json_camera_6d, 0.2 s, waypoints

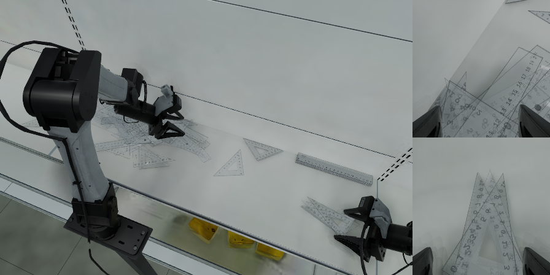R 343 217 705, -69 -2 72, 54 -67 50, 74. L -81 -38 871, 82 28 50, 10 79 -61, 61. Camera 725, 0 -58 -82
{"right": {"position": [0.343, 0.217, 0.705], "rotation": [-0.472, -0.739, -0.481, 0.543, -0.673, 0.502], "gripper": 0.074}, "left": {"position": [-0.081, -0.038, 0.871], "rotation": [0.567, -0.545, -0.617, 0.100, 0.789, -0.606], "gripper": 0.061}}

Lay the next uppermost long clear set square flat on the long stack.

{"right": {"position": [0.344, 0.214, 0.705], "rotation": [-0.478, -0.732, -0.486, 0.543, -0.681, 0.492], "gripper": 0.074}, "left": {"position": [-0.081, -0.040, 0.869], "rotation": [0.567, -0.542, -0.620, 0.100, 0.793, -0.601], "gripper": 0.056}}
